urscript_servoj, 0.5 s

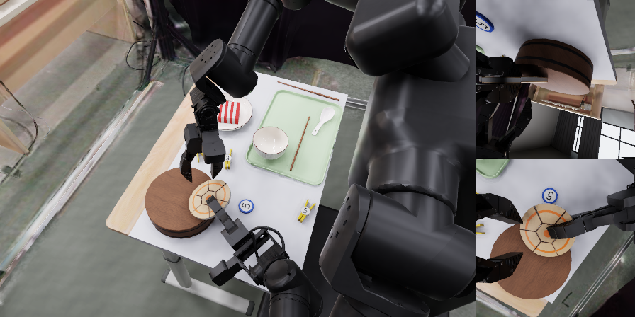R joints -89 -28 113 -107 -22 38 47, 405 -2 116, 2 16 -99, 81 57 11, 57. L joints -12 54 -80 -120 143 -36 -23, 348 55 93, 76 -58 -28, 38 5 92, 9. Camera 128 427 909, 21 -54 -82, -93 -36 0
servoj([-1.5534, -0.4871, 1.9762, -1.8664, -0.3832, 0.6679, 0.8236]) # right
rq_move(120) # right
servoj([-0.2079, 0.9344, -1.3959, -2.0970, 2.4936, -0.6338, -0.3947]) # left
rq_move(233) # left

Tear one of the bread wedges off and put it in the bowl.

servoj([-1.5899, -1.1596, 2.0414, -2.0240, -0.2517, 0.0450, 0.7418]) # right
rq_move(164) # right
servoj([-0.2439, 0.7403, -1.2107, -2.0452, 2.8783, -0.3176, -0.2020]) # left
rq_move(255) # left
